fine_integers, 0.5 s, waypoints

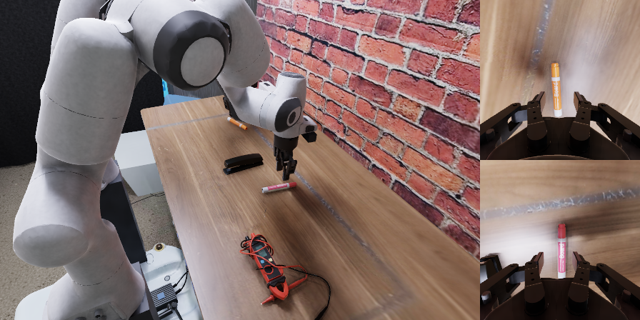R 569 -92 72, 0 -3 -100, -16 -99 2, 47. L 603 346 75, 0 0 -100, -97 -26 0, 47. Camera 120 -705 688, 34 72 -61, 90 -43 0
56891,-9200,7162,31063,-2549,40,4662,60302,34630,7485,24891,-19099,-39,4657

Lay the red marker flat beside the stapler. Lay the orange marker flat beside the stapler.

55768,-10080,7656,31333,-2630,-95,4629,60295,34630,7489,24904,-19076,-36,4685
